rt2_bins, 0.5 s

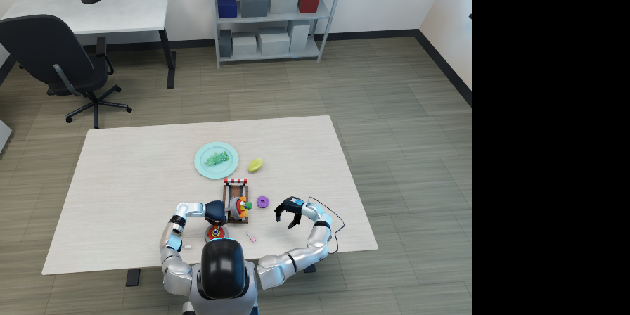R 224 -252 146, -66 50 -56, 61 79 -2, 40, tips -56 57 113, -53 105 120, -62 49 36. L 268 36 92, -3 3 -100, -23 -97 -2, 10, tips 0 73 121, 0 91 127, 42 42 54. Camera -154 -32 1215, 56 -3 -83, -7 -100 -1

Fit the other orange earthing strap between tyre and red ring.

0 128 127 127 127 128 127 136 128 128 128 128 128 128 128 128 128 128 128 126 127 125 128 255 128 128 128 128 128 128 128 128 128
